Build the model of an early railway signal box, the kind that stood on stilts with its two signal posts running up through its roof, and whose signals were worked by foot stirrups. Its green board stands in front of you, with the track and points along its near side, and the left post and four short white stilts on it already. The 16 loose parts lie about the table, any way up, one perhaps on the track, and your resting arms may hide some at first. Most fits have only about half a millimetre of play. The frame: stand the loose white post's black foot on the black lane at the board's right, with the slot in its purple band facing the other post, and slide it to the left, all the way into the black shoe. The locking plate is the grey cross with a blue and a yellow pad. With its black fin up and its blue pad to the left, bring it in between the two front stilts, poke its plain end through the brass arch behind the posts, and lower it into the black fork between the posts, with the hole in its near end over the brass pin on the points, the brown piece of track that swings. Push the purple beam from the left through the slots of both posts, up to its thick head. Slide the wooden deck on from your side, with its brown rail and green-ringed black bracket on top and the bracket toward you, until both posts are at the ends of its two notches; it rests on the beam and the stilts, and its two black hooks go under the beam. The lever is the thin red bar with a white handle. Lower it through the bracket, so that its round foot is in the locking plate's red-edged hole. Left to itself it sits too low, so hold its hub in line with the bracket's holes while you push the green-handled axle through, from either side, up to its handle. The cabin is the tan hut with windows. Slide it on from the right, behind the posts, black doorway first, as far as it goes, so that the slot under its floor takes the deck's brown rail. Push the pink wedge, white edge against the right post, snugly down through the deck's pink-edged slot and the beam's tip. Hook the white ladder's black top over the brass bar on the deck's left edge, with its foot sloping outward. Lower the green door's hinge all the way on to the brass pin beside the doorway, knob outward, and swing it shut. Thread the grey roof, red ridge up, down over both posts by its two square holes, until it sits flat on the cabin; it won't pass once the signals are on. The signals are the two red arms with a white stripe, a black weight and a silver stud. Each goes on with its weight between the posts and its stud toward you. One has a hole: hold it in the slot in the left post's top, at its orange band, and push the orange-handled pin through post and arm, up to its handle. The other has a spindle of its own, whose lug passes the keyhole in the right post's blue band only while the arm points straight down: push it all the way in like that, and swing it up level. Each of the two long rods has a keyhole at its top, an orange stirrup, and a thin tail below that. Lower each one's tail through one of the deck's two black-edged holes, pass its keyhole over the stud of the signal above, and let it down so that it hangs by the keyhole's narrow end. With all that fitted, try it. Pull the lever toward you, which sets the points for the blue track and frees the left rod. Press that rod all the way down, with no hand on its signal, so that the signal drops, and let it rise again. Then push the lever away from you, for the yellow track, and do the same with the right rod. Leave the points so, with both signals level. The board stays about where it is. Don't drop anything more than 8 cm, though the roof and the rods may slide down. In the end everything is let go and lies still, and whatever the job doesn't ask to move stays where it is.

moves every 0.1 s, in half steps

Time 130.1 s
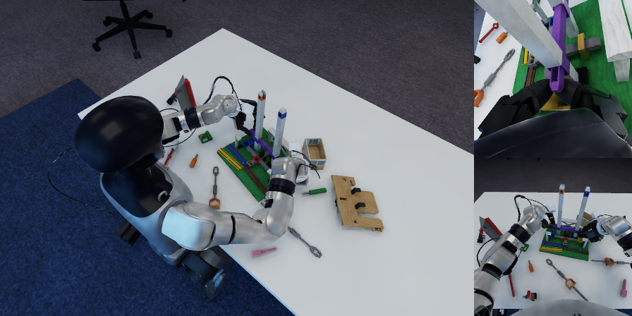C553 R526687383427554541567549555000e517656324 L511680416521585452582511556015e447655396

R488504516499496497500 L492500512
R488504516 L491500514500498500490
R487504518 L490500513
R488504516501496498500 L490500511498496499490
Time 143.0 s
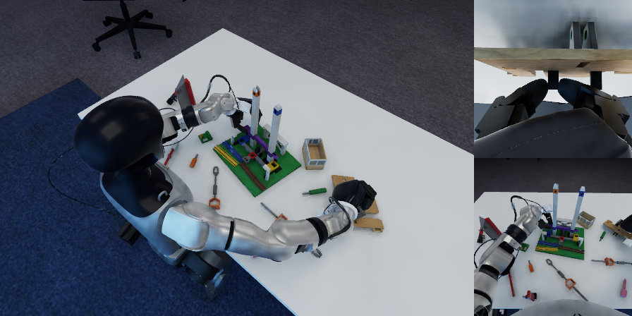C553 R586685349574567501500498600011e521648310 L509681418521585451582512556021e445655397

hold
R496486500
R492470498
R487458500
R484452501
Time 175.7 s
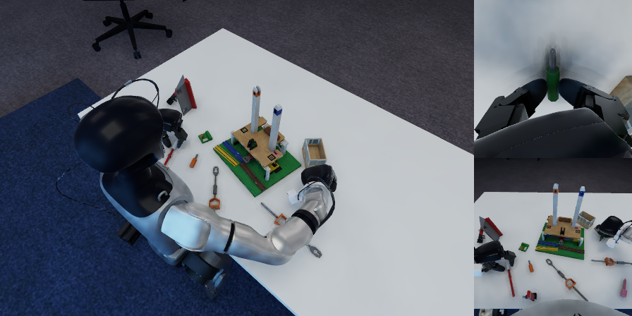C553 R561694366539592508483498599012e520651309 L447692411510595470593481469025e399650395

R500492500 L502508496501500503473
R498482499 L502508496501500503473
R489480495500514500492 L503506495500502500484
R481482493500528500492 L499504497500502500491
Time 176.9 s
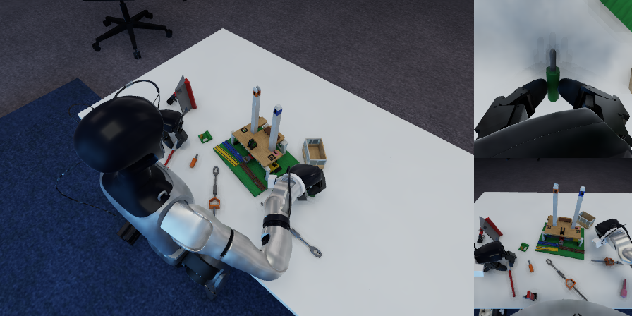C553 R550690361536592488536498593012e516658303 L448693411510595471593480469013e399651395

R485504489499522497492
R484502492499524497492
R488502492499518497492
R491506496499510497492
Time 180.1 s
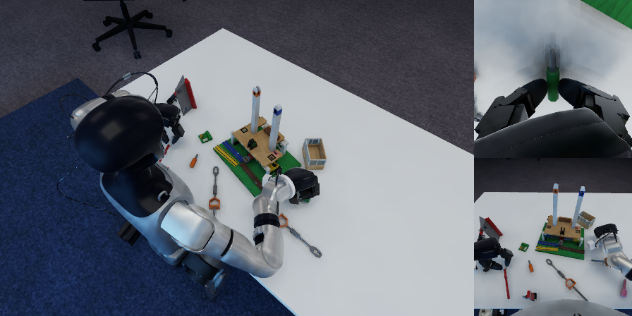C553 R547694359535592482550498587012e513663306 L446685410505595470594485468013e396644395

L513484506502498490492
L510488502502500492492
L506494501
hold
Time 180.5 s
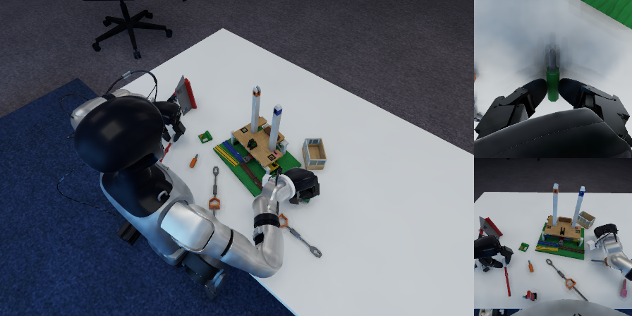C553 R547694359535592482550498587012e513663306 L447683410508595471593482468013e396644395

hold
hold
hold
R500502500500500500521 L524486509505496494492
R500500500500500500521 L549472519512492488492
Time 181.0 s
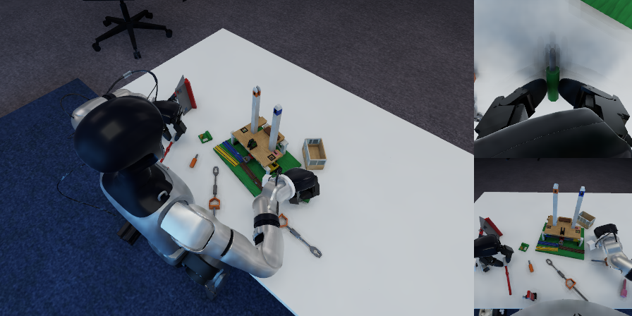C553 R547694359535592482550498587014e513663306 L449682411511596473593481469013e396644396

R500500500500502500515 L568462526518488482492
R500500500500502500510 L550472520513490486492
R500500500500500500508 L551472518515492487492
R502500501498500499506 L559466521518492484492
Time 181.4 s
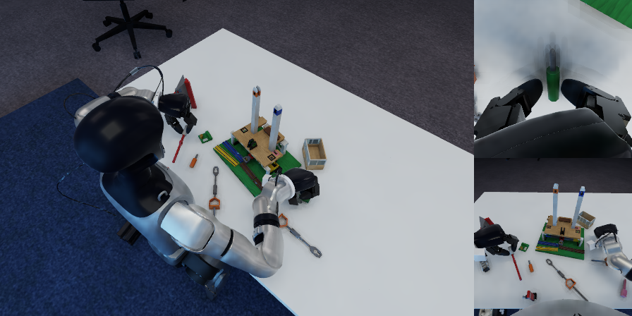C553 R547694359535592482551498586022e513663306 L459676415522596482592474472013e398645397

R502500501500500500505 L569460522522492482492
R502500501500500500505 L544476519518492491492
R499498502500500500505 L543476516520494490492
R499498502500500500505 L554470517527496486492
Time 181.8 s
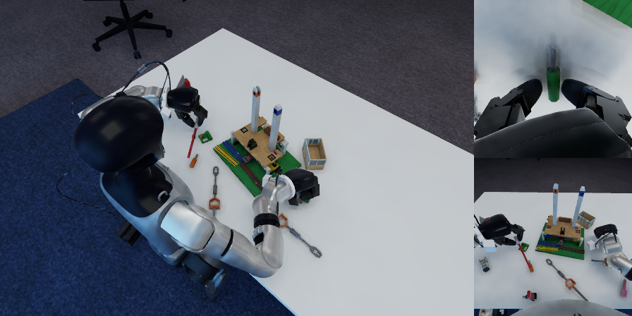C553 R547694359535592481551498586023e513663306 L469671418531595493591469472013e401647398

L559466515527496484492
L561462516532498484492
L565458513535500483492
L550466511529500485492
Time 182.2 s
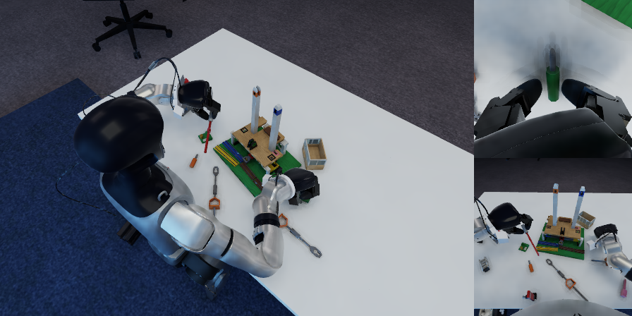C553 R547694359535592481551498586023e513663306 L480664419541591509587464467013e407649400

R502498496506498512500 L548466505533502487492
R503494493513498524500 L555458502539504483492
R501496494511498523500 L542466500530504488492
R500498496514498527500 L537468496530504488492
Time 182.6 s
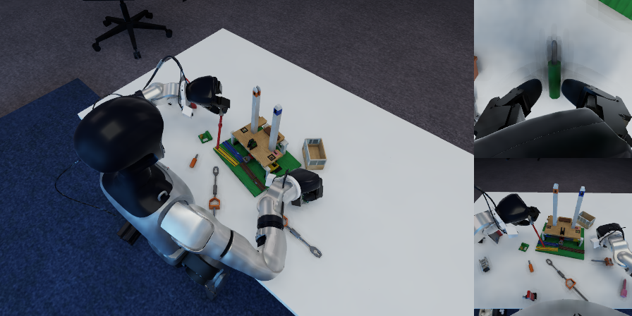C553 R547693359525596487550499586023e514661304 L488658419549584523583463458013e412650402

R504498497518498533500 L543460489536508486492
R507498494521500539500 L549450481544512483492
R510500494522500542500 L543450479545512484492
R509502491522500542500 L540452472545514484492
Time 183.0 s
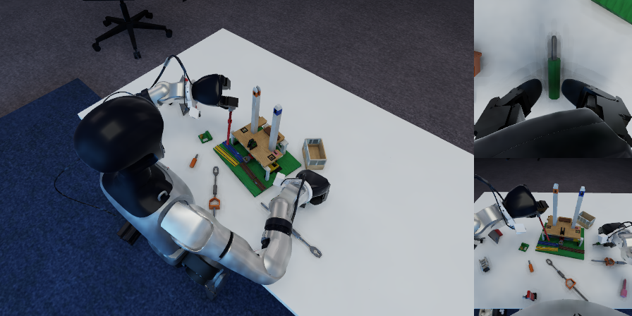C553 R548693358504600498550500587023e514659301 L495650415559572537576466444013e416650403

R508502493522500542500 L537452469546516482492
R508502493522500542500 L533454467545516484492
R510502494524500542500 L530454465545516484492
R510502494525500541500 L528454460545518484492
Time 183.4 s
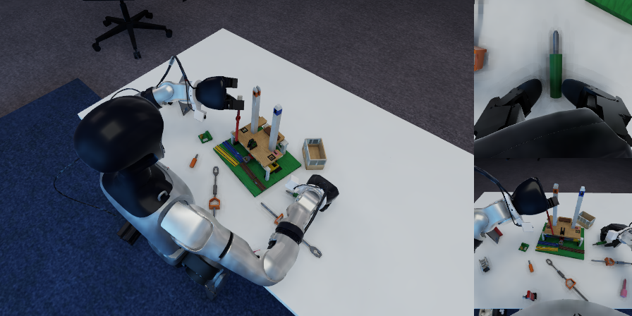C553 R549695357479597510550501587023e515658301 L501642409570555546566475429012e420649404

R511500496525502541500 L527456457545518484492
R508500497525502541500 L526462455544520486492
R506502496523500540500 L524468458540520486492
R504502495518500528500 L516478470528514491492
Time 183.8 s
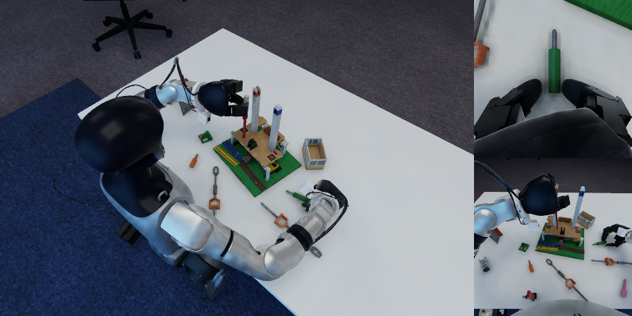C553 R550695357459588522550502587023e516658303 L504636401579538547555487417012e424647405

R502498496510500516500 L515488474526512492492
R501496498506500507500 L514492471524512491492
L514492471524512491492
L511490477520510492492
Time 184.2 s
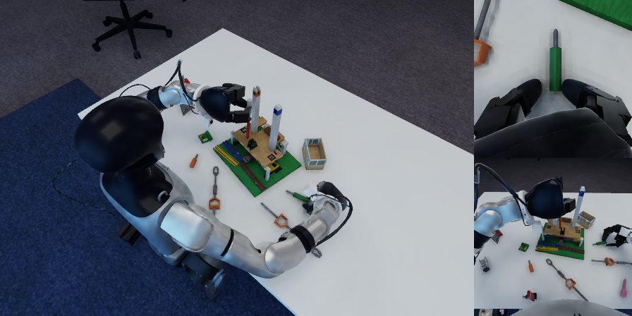C553 R550696357455586524549502587023e516658304 L506636396584530545548496413012e426647405

L510494483516508494492
L510498485514506493492
L510500485514506493492
L508502484514506493492
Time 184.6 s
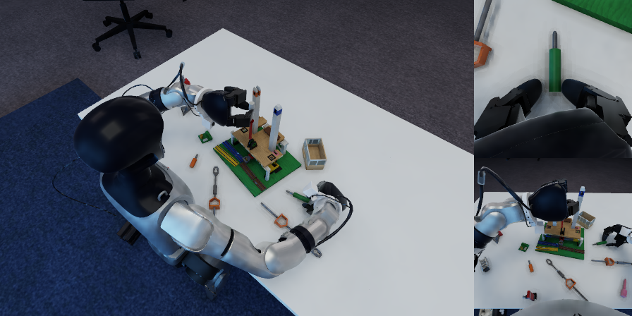C553 R550695357454585525550501587023e516658304 L507636394587525543544500410012e427647405

L507504486513506495492
L505500489508502497492
L505498494
L504496497
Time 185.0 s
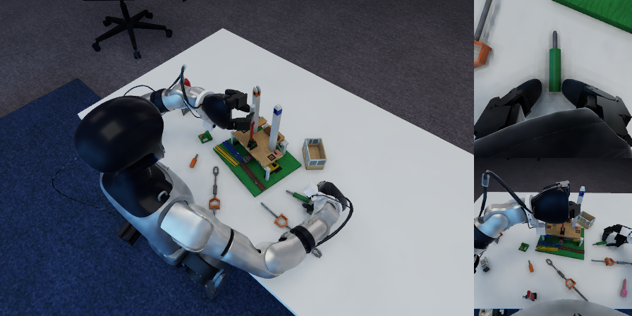C553 R550695357454585525550501587023e516658304 L508637392588523542543503410012e428647405

L504496497
L503496499
L503496499
L501496498
hold
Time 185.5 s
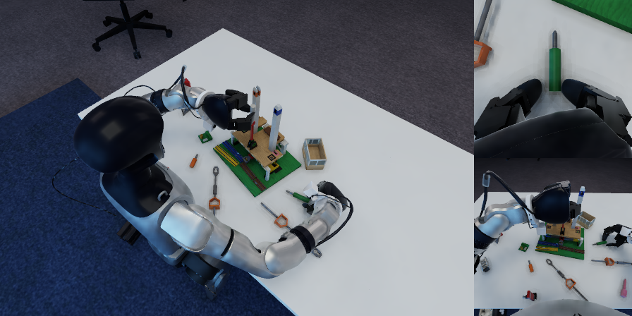C553 R550695357454585525550501587023e516658304 L508637392588523543543503410012e428647405

hold
hold
hold
hold
R499502502501502498475 L500500500501500498492
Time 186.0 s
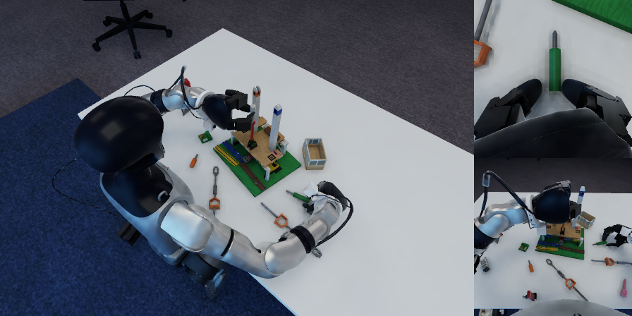C553 R550695357454585525550501587020e516658304 L508636392588522543543504410012e428647405

R499504506501504498475 L500502500499498497492
R499504506501504498485 L500508500
R499506502498502499491 L500516500
R497506501500500500491 L500520500
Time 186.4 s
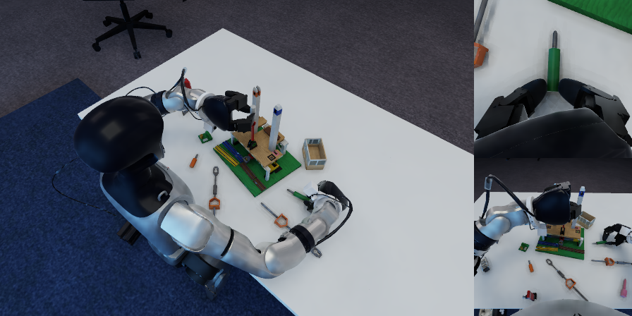C553 R551695357455585527551500586013e516658304 L508638392588521544544503410012e428648405

R496506500500500500491 L500520500
R496506500 L500514500
R496506500 L500514500
R497504501 L500518500
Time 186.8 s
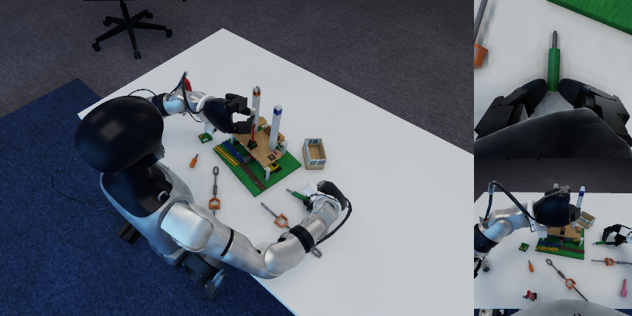C553 R550695357455585527551500586013e516658304 L508640392588521544544503410012e427650404

L500516500
L500510500
L499504502
L499504502
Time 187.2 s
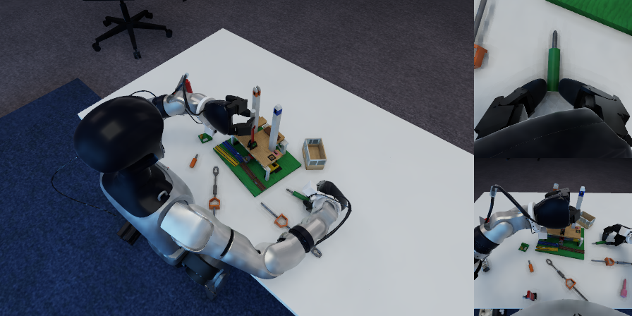C553 R550695358456585527551499586013e516659304 L508641392588521544544503410012e427650404

L499504502
hold
hold
hold
R501488498 L500518500
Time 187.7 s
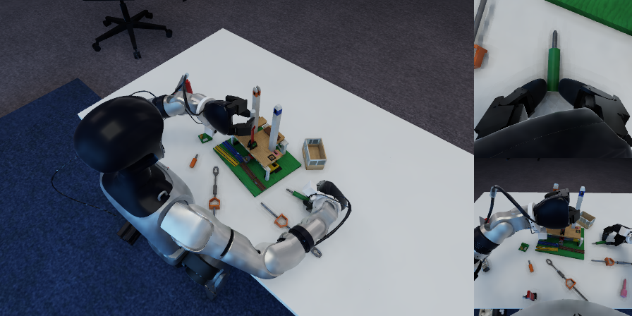C553 R550695358456585527552500586013e516658304 L508642392588521543544503410012e427651404

R501476498 L502534501
R501464498 L502540501
R504458502 L503534499
R504464502 L503524499
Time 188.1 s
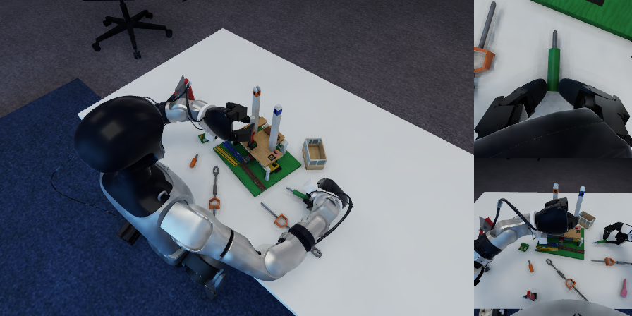C553 R550691357455586525551501586013e516657302 L508648392587522544544502410012e426654403

R504468502 L503518499e496492503
R504470500 L501514498e495486506
R504472500 L501512498
R505472503 L500510500
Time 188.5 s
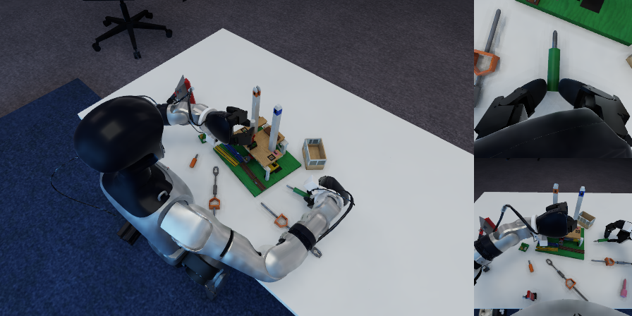C553 R549688357455585525551502586013e516656302 L508651392587521544544504410012e426653403

R505476503
R505480503 L501506498
R505482503 L500512500
R507484503 L500510500e498492504
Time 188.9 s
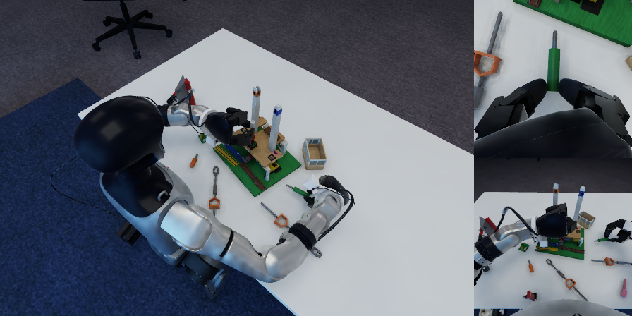C553 R549688357454585525551502586013e516656301 L508653392587521544544503410012e425654403

R507484503 L501504498e498490504
R506486501
R504490500
R504492502
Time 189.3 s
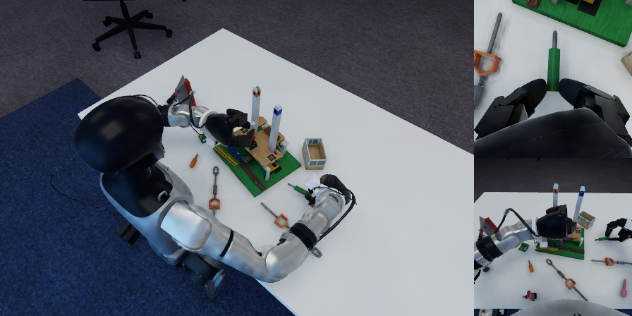C553 R550686357455585526552501586013e517655301 L508653392588521544544503410012e425653403

R501496503
hold
hold
hold
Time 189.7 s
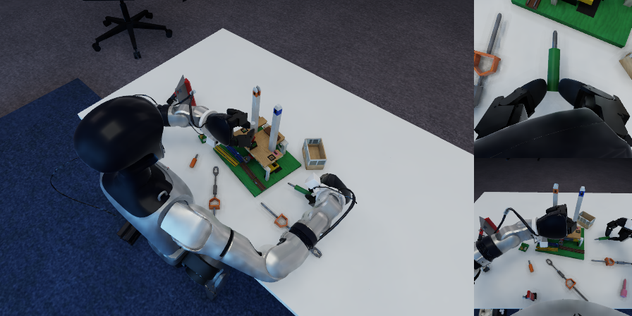C553 R550686357455585527551500586013e516655301 L509653392588521544544503410012e425653403

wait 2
R485476508505506494491
R469452518513512486491 L498500499
R458438527519516483491
R454436531525518481491 L498506499
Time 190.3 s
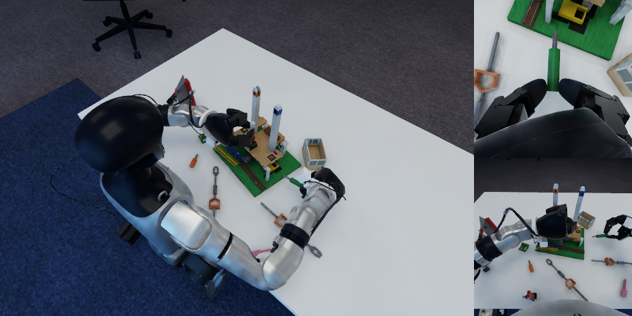C553 R545679361463586535556490582013e515656297 L508653392588521543544503410012e425652403

R451438532526522477491 L500512500
R462452524520518481491 L500512500e498490504
R458466527521520479491 L500516500e500490504
R453476529525524476491 L500520500
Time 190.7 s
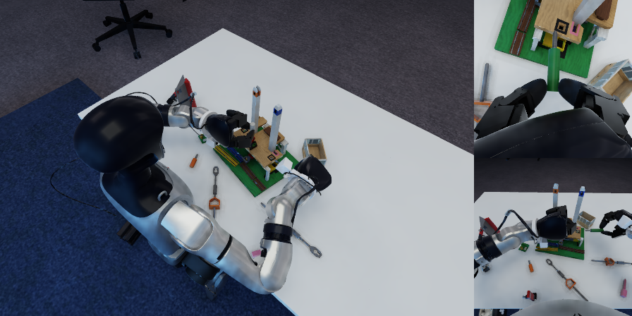C553 R537670367478583551562472573013e513659297 L508654392588520544544503410012e425651404

R442494532528526474491 L501522503
R449506529525526474491 L502518501
R461512521518520480491 L500518500
R470512517511514485491 L500516500
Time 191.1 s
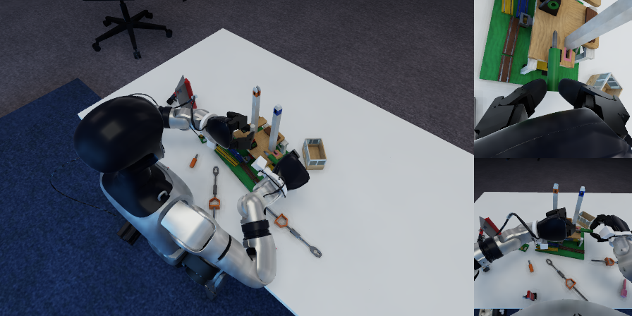C553 R528671372495577564566455560013e509666301 L508657392587521544544502410012e425652403

R474510517508510488491 L501514498e501492503
R476508517507508490491 L501514498e503488504
R480508515507506490491 L498514499
R488504507505504494491 L497512501
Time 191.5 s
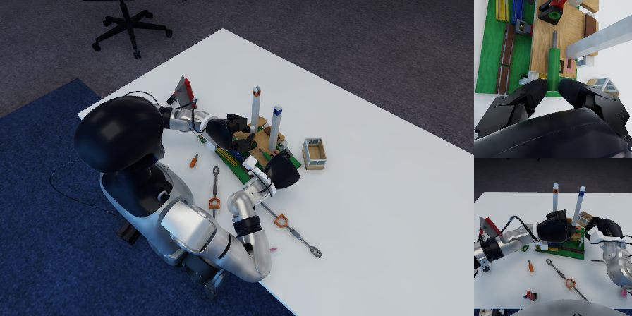C553 R525672375501574567566449555013e508669305 L509658392588520544544503410012e426651404

R490502506503504495491 L500508500
R490504506 L500506500
R486506511504504497491 L500506500
R486506511504504495491 L500504500
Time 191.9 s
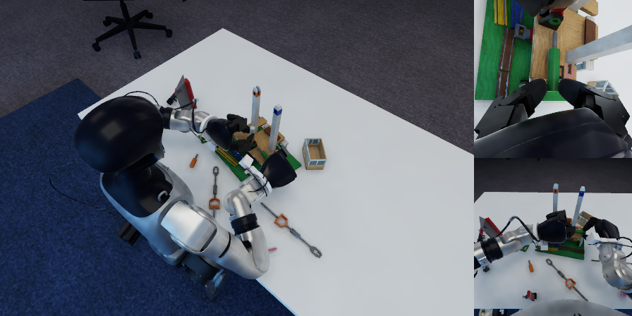C553 R523673377503573568567448553013e507670307 L508658392588520544544503410012e426651404

R487504509504502495491 L500504500e503486504
R493502506 Le503486504
R496500503
R496500503
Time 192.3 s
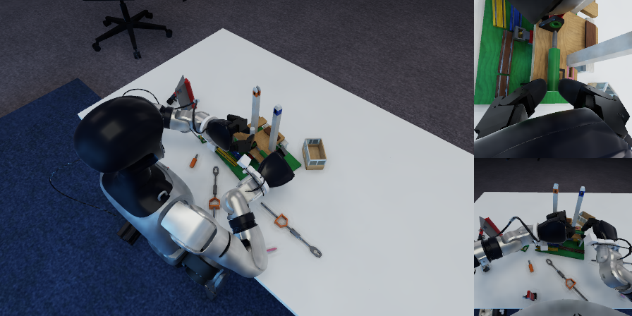C553 R523673378505573568566447552013e506671308 L508659392588521543544503410012e426650404

R495500502
R495500502
hold
hold
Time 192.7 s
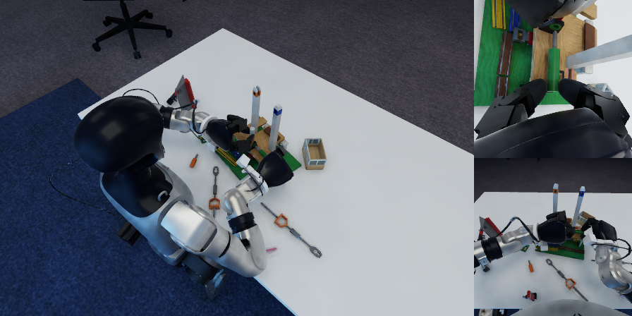C553 R522673378505572569566445552013e506671308 L508659392588521543544503410012e426650404

hold
hold
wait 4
R500500500502500501491
R496500505
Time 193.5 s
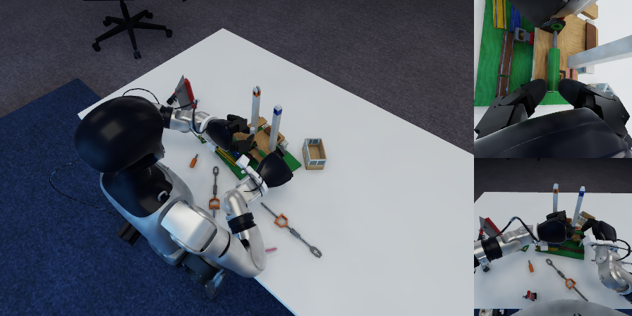C553 R522673378505572569566446552013e506672308 L508659392588521543544503410012e426649404

R493500510
R496500509
R496500509
R495500511
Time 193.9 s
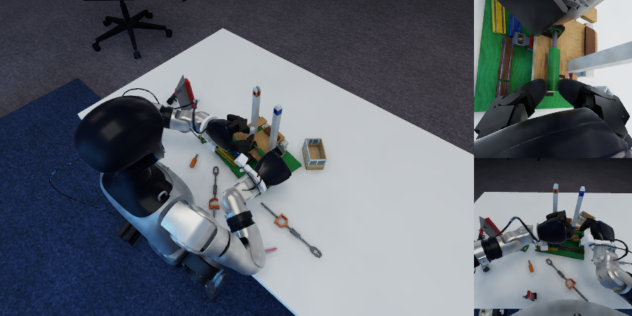C553 R521673379505571570566445551013e505672310 L508659392588521543544503410012e426649404

R493500510
R497502505
hold
hold
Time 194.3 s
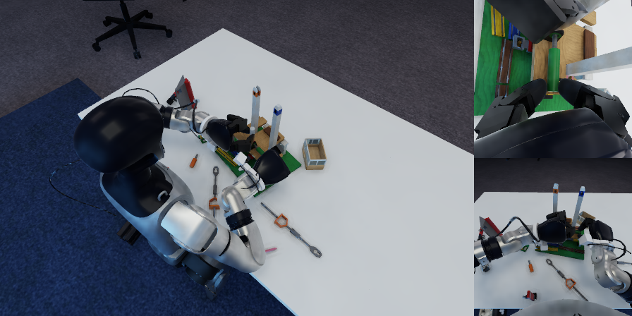C553 R520673380505571570566445551013e505672311 L508659392588521543544503410012e426649404

hold
R496502505
R494502508
R493500510
R493500510
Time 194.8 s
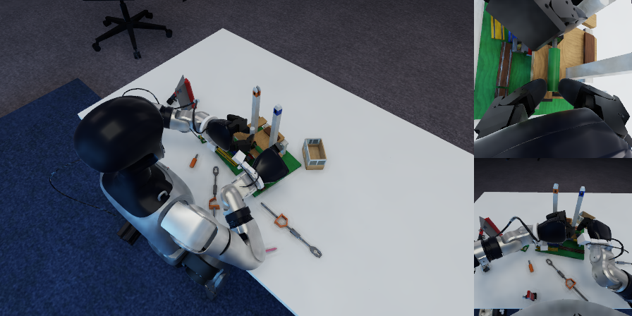C553 R519673382505571570566445551013e505672313 L508659392587521544544503410012e426649404

R495502506
hold
hold
hold
R496500503
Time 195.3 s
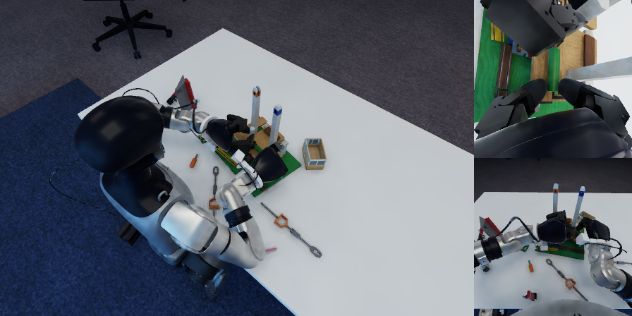C553 R519673382505572570566445551013e505672314 L508659392587521544544503410012e426649404

R495500506
R493500510
R493500510
R495500506
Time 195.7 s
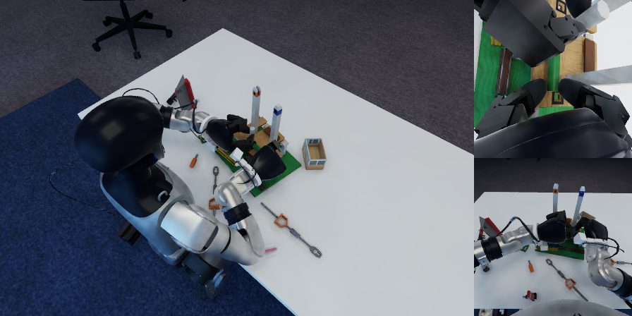C553 R518673384505572570566445552013e505672315 L508659392587521544544503410012e426649404

hold
hold
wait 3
R497500501
hold
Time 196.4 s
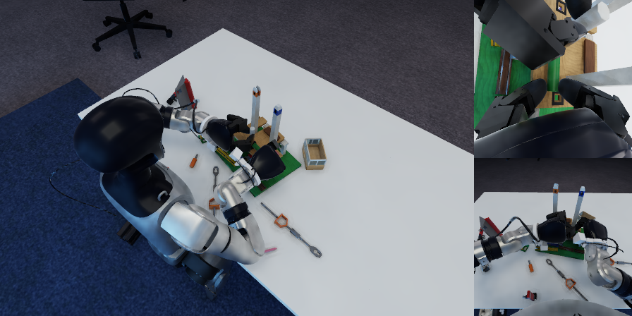C553 R518673384505572569566445551013e505672316 L508659392587521544544503410012e426649404

hold
hold
hold
R499500502502500501514 L500500500501500498515
R499500502502500501514 L500500500501500498515
